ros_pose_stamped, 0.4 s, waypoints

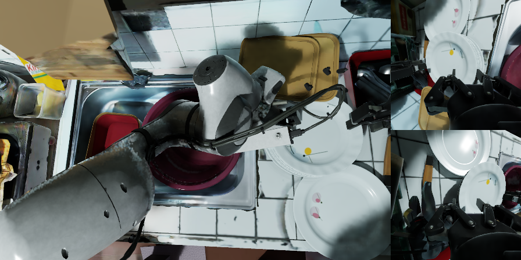R 539 -450 197, -14 34 -93, 3 94 34, 66. L 536 -253 187, -11 -49 -87, -7 87 -48, 67. Camera 358 -130 916, 24 15 -96, 2 -99 -14
right_pose: {position: {x: 0.5385, y: -0.4504, z: 0.1968}, orientation: {x: -0.003, y: -0.982, z: -0.175, w: 0.073}}
right_gripper: {position: 0.0663}
left_pose: {position: {x: 0.5364, y: -0.2529, z: 0.1867}, orientation: {x: 0.018, y: -0.966, z: 0.250, w: 0.063}}
left_gripper: {position: 0.0666}

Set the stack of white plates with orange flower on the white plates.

right_pose: {position: {x: 0.5385, y: -0.4504, z: 0.1969}, orientation: {x: -0.003, y: -0.982, z: -0.175, w: 0.072}}
left_pose: {position: {x: 0.5386, y: -0.2400, z: 0.1871}, orientation: {x: 0.014, y: -0.967, z: 0.244, w: 0.064}}
left_gripper: {position: 0.0658}
